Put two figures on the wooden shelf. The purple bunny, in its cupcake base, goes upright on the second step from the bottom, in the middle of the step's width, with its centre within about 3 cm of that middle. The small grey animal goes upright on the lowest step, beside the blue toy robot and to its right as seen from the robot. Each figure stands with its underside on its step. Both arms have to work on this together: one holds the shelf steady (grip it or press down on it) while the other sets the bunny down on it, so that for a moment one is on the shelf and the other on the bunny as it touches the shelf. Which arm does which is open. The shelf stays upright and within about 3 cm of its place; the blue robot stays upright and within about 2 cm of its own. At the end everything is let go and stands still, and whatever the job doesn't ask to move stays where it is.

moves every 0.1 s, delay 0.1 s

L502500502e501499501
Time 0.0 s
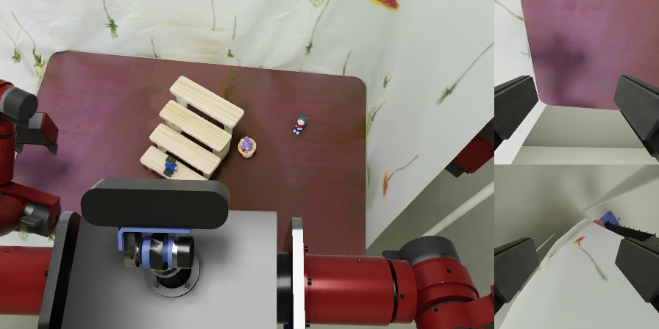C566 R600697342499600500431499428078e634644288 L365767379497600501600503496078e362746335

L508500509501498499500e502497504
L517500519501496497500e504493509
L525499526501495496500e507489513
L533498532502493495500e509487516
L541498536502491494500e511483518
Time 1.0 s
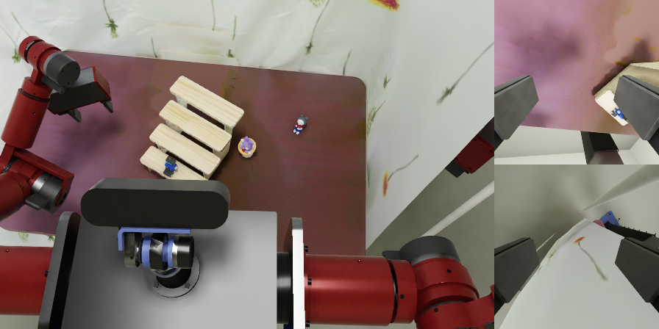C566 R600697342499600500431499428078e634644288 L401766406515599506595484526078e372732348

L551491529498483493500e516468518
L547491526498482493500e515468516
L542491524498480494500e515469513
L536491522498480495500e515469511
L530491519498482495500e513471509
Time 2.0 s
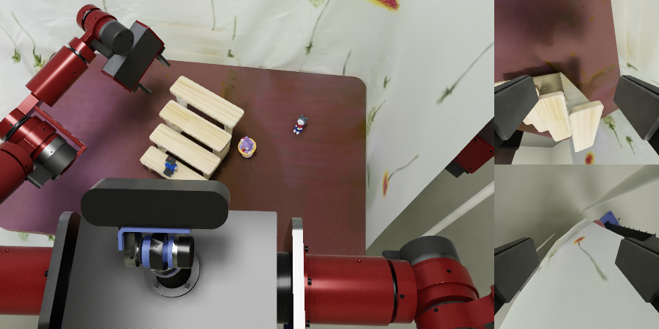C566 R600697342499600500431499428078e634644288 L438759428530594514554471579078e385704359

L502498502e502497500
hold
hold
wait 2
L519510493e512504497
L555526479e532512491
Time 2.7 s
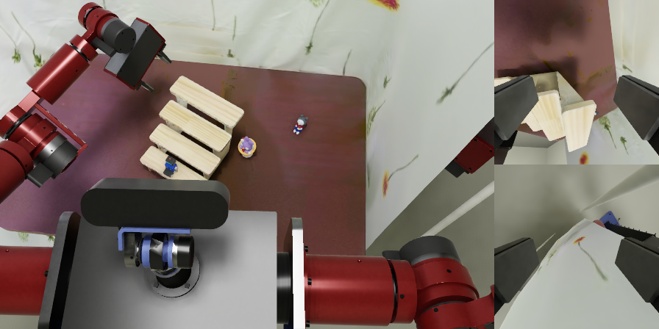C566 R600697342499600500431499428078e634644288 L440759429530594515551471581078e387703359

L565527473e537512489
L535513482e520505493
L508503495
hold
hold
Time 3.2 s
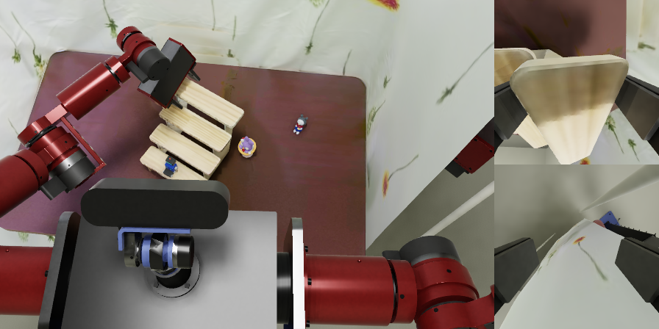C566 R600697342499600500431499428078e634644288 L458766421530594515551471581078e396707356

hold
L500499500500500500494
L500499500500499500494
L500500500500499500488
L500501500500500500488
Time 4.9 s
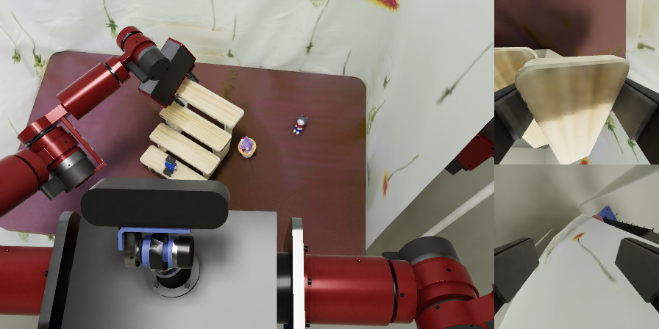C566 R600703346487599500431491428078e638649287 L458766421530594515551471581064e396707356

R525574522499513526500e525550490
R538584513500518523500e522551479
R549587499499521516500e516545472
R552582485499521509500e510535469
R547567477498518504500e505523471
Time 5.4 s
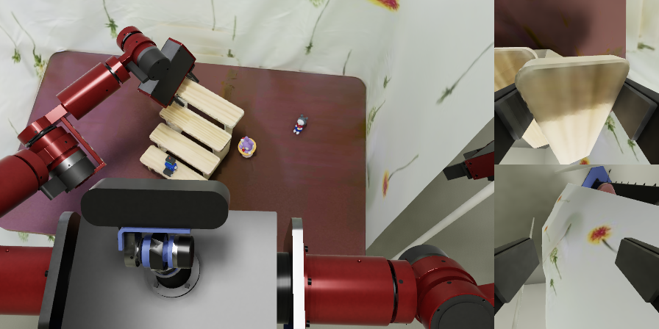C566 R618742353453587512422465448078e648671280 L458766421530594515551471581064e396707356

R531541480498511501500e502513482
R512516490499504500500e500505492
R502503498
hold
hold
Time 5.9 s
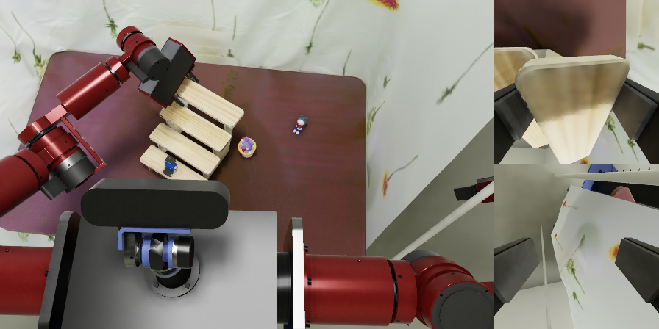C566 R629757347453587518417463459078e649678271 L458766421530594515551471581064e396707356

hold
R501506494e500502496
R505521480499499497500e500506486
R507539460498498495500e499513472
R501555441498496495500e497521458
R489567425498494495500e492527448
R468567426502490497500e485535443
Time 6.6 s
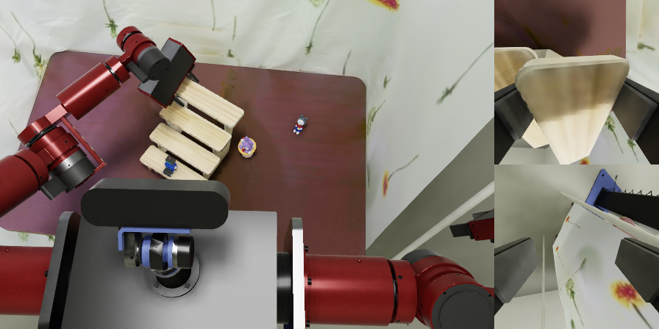C566 R629777327459590513416469455078e647684259 L458766421530594515551471581064e396707356

R443565425504488501500e478539442
R418558433507486504500e470542443
R397543447511484507500e464543448
R383524466516485509500e459542455
R380504484519487510500e457538463
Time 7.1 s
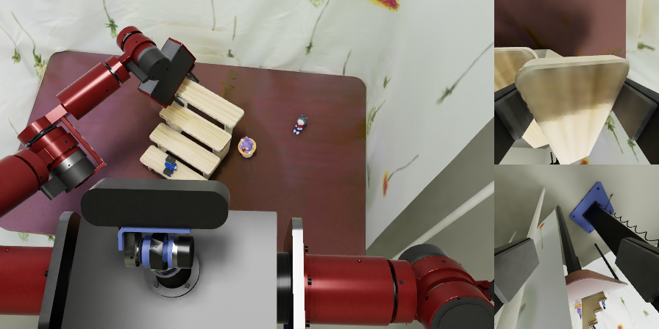C566 R590806294454587514433476430078e632704232 L458766421530594515551471581064e396707356

R388487497520489511500e459534472
R404477507520491510500e463528479
R428475509516494508500e471521486
R458482507509498505500e483512493
R484493503503500502500e493505498
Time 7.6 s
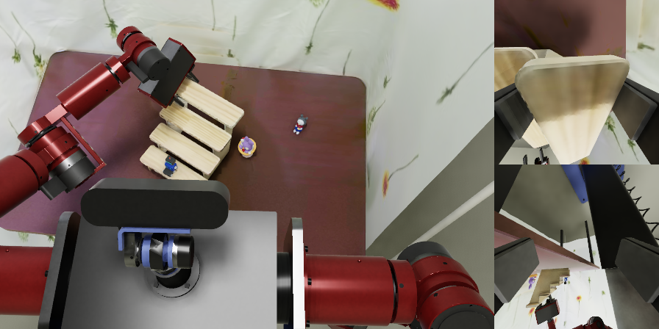C566 R542799295438572532449494414078e615718220 L458766421530594515551471581064e396707356

R497499501
hold
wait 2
R498500503501499500500e498503501
R491500509505497499500e491511500
R483500518509495498500e482521501
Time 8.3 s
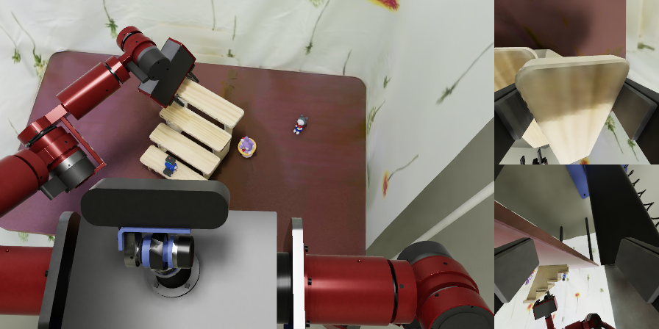C566 R538798297437571533450496413078e611722220 L458766421530594515551471581064e396707356

R475498527512493498500e472531503
R468496537516492497500e463538506
R463492546519492496500e456542512
R458487552521491494500e450544519
R456481558522491493500e444544526
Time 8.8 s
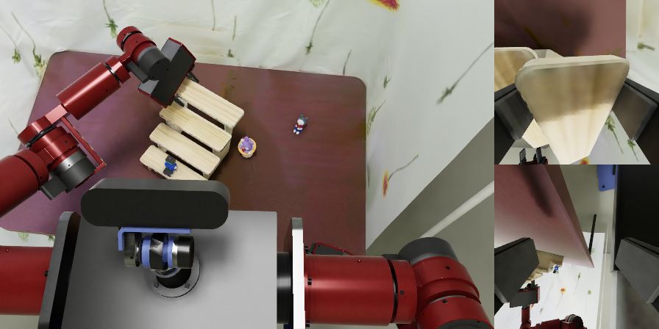C566 R524797314438566542465525409078e594738224 L458766421530594515551471581064e396707356

R455473562522492493500e441540533
R455466563522492492500e439534539
R457459561521493492500e439526542
R461454558520494492500e441518544
R465450551518495493500e445510543
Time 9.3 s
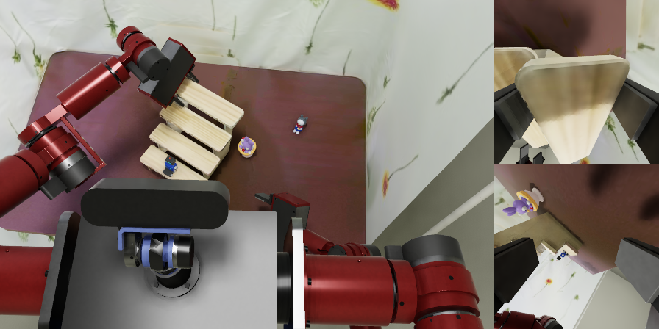C566 R503782346441558556488563423078e565756243 L458766421530594515551471581064e396707356

R469450544516496493500e450503540
R474452536513496494500e457498535
R480458527511497495500e466495528
R486468519508499497500e476495519
R491481509504499499500e486496511
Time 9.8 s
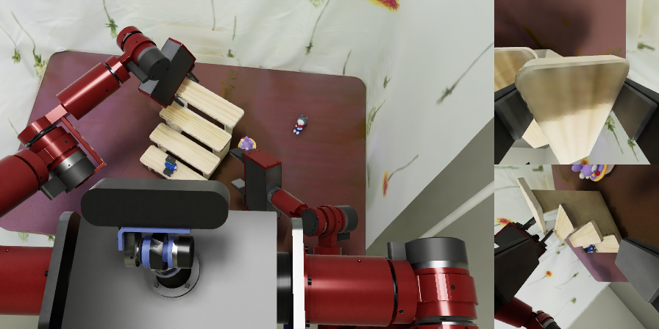C566 R490760365445551565503580440078e543757261 L458766421530594515551471581064e396707356

R496492503e494498505
R499498501
hold
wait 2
R502504503500500498500e499500502
R507515512500500493500e498501510
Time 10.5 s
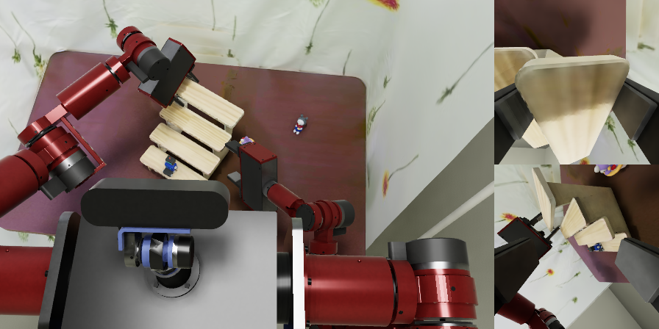C566 R489757367445550566505581442078e540756264 L458766421530594515551471581064e396707356

R514527524500500486500e498502520
R521536534500500480500e496502530
R528541541499499476500e496501537
R533542544498498473500e495499543
R537539546497496471500e494495547
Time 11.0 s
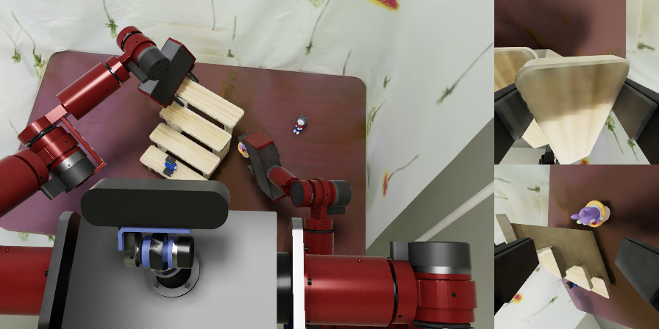C566 R500775382465568564533573440078e539756278 L458766421530594515551471581064e396707356

R539533544495494470500e494491549
R540525541494493470500e494487550
R538516537494492471500e494484547
R535507532493491473500e495481543
R530499527493491475500e495479539
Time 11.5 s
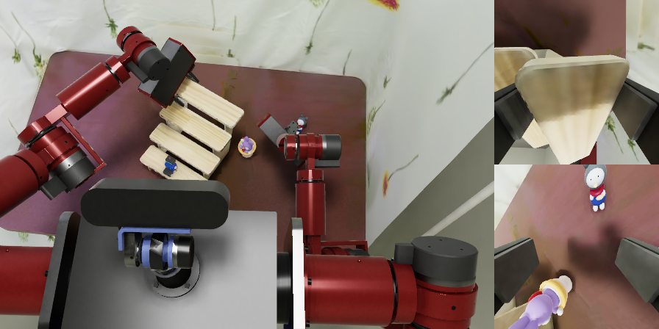C566 R523791402502586552573534441078e536751302 L458766421530594515551471581064e396707356

R525494522493492478500e496480533
R519491517494493483500e497482527
R514491513496494488500e497486518
R507494508498496493500e498491510
R502497503e499497504
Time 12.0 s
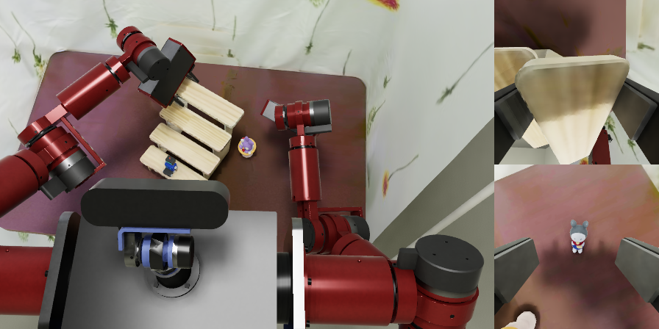C566 R534789411524587543586501449078e535742316 L458766421530594515551471581064e396707356

hold
hold
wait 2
R501505502500500500494
R502511504500500500494
R504513504500501500488
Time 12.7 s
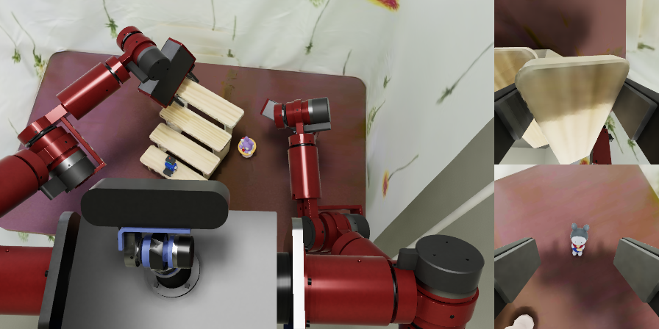C566 R534790412525587544587500450074e535742317 L458766421530594515551471581064e396707356

R504512504500500500488
R504512504500500500488
R504512504500500500488
R504512505500500500488
R504512505500501500491
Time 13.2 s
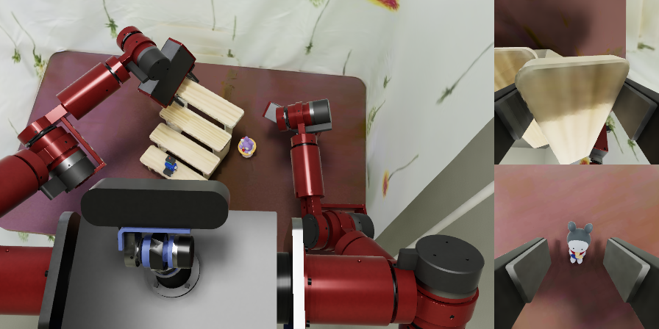C566 R536797414525587544587500451051e538742318 L458766421530594515551471581064e396707356

R503507503500501500495
R503506503
R503508504
R503507503
R502506503500500500495
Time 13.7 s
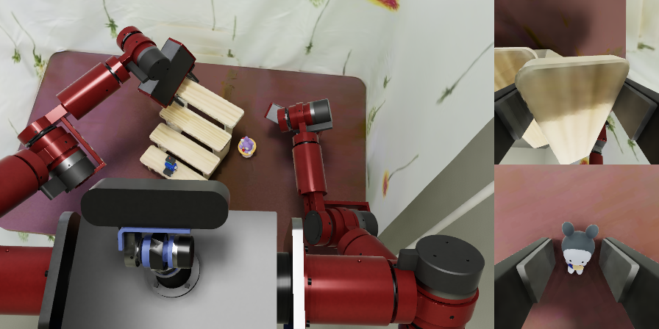C566 R538801416525587543587500450044e539742320 L458766421530594515551471581064e396707356

R502506503500500500495
R502503502500500500488
R501500501500500500488
R500500501500500500488
R500500500500500500488
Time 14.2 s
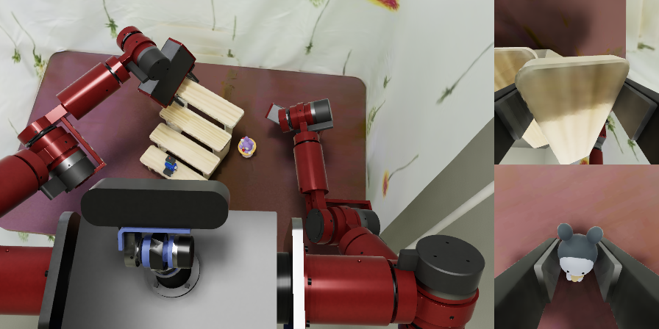C566 R538803416525587543587500450028e540742321 L458766421530594515551471581064e396707356

R501499500500501500488
R501500500500500500488
R500500501500500500494
R500500500500500500494
R500496500500500500494
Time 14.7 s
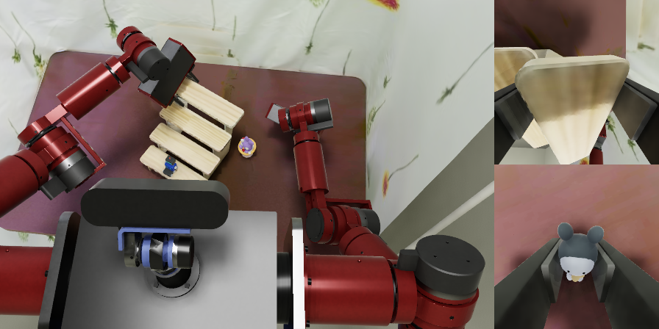C566 R538803417525587543587500450024e540742321 L458766421530594515551471581064e396707356

R500493499500500500504
R499489500
R498487499
R498486498
R498486499
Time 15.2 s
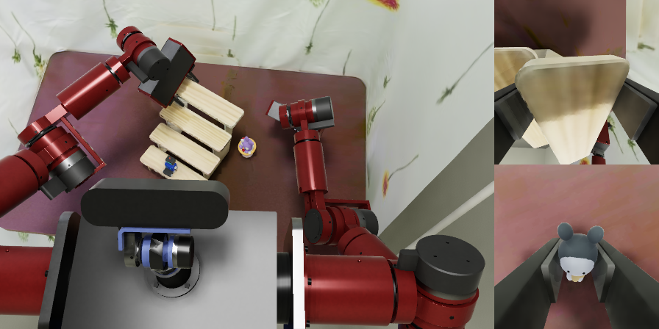C566 R538798416525587543587500450024e539742321 L458766421530594515551471581064e396707356

R499493499
R499498500
hold
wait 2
R498498498e499500500
R491494491498498502500e497502495
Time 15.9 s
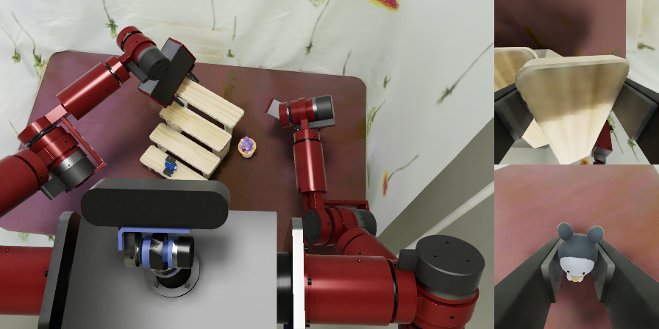C566 R538795416525587543587500450024e538742320 L458766421530594515551471581064e396707356

R481490481496495505500e494504490
R471484471495493507500e492506484
R463478463495490509500e490507480
R457473458496486510500e489507477
R452469450496483511500e488506474
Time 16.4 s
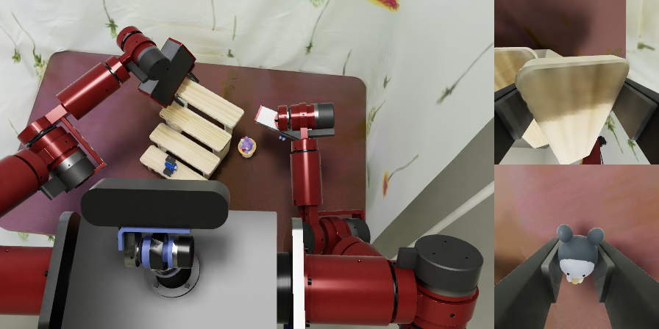C566 R523786402508592539592508462024e535744313 L458766421530594515551471581064e396707356

R451465445497481512500e488505474
R454463445499480512500e489504475
R460464447500480511500e490502478
R469468452500482509500e491501481
R478475462501486506500e493500486
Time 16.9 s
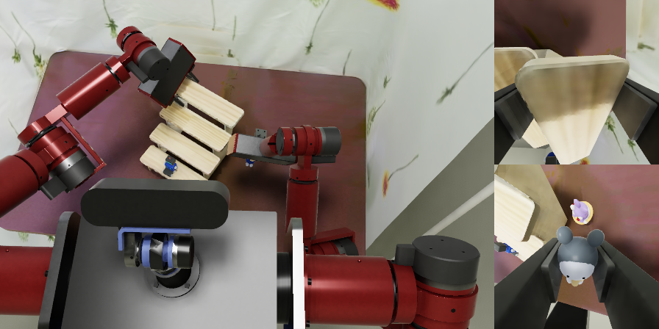C566 R499768374476592532596527497024e529746301 L458766421530594515551471581064e396707356

R487485478501492504500e496500491
R495495492501497502500e499500497
hold
hold
hold
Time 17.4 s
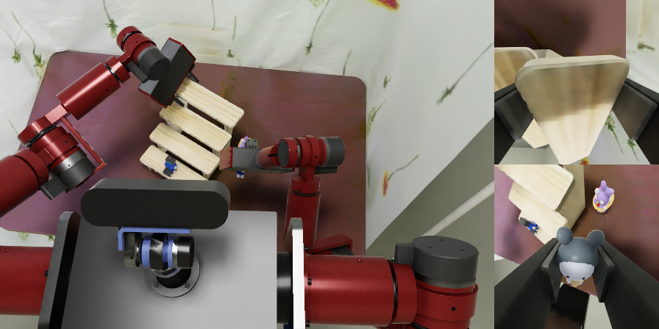C566 R494762366468590531595531507024e527747298 L458766421530594515551471581064e396707356

hold
R494500502502496499500e501500503
R477500505507487497500e503501507
R458502507512475496500e507503512
R446509505515466494500e511504516
R443519501515464493500e513504519
R447530496514464492500e515504521
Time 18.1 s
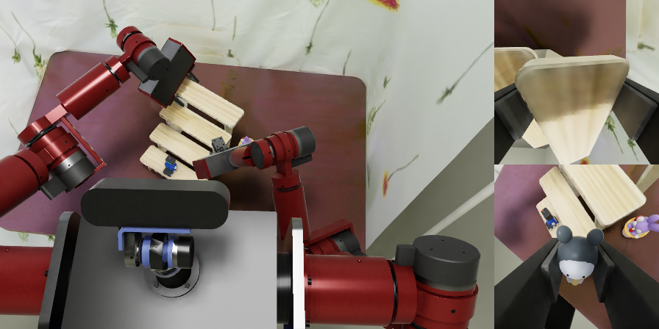C566 R474765368460586533584520550024e531748303 L458766421530594515551471581064e396707356

R458539493511468492500e515503521
R472541494508474492500e514502519
R485536497505482494500e511500516
R495523500502490496500e508500510
R500509501501496498500e503500504
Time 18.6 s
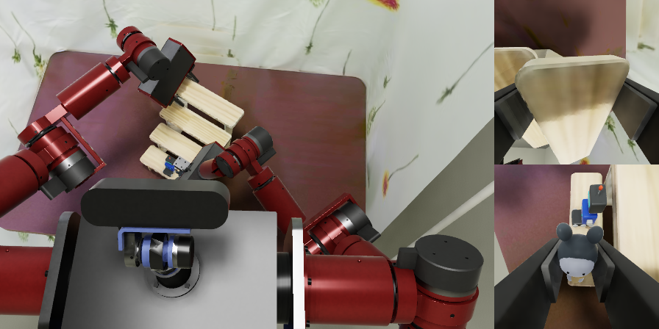C566 R457783366456586525552501586024e537749312 L458766421530594515551471581064e396707356

hold
hold
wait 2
R500505500500500500508
R499509501
R499510501
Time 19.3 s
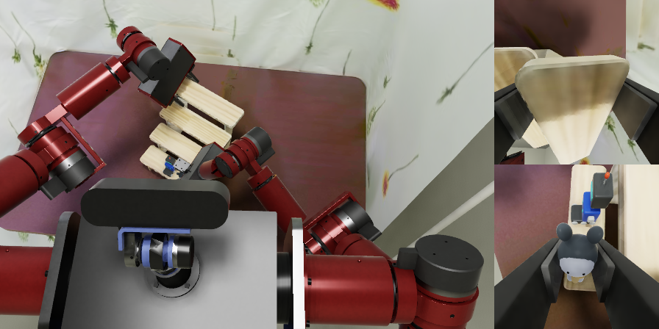C566 R456785366457587525550500587024e538749312 L458766421530594515551471581064e396707356

R499510500
R500508500
R501506500
R500505500
R500505500
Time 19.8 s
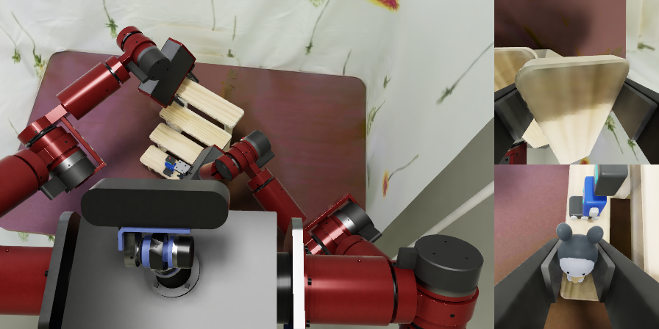C566 R456789367457587525550500587024e539750311 L458766421530594515551471581064e396707356

R500502500500500500517
R501500499500500500516
R501498499500500500505
R502496499
R503492498
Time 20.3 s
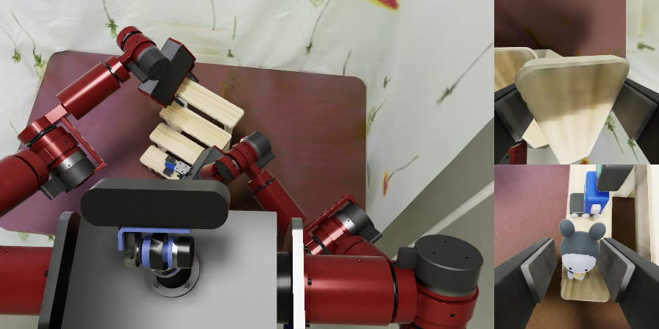C566 R456790366457587525550500587041e539750311 L458766421530594515551471581064e396707356

R504488498
R505487498
R505487499
R504487499
R504487498
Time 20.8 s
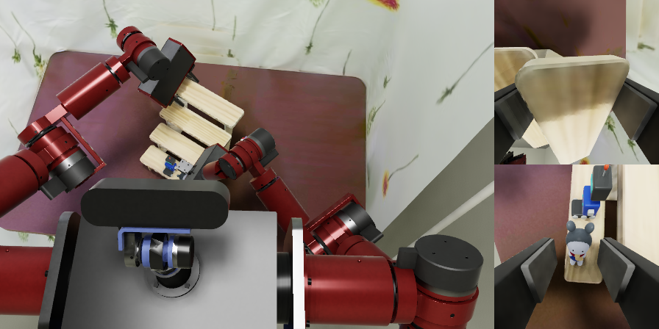C566 R459784365457587525550500587041e540750312 L458766421530594515551471581064e396707356

R504487498500501500525
R504487498500501500525
R502492499500500500510e503499505
R500498501e503499505
hold
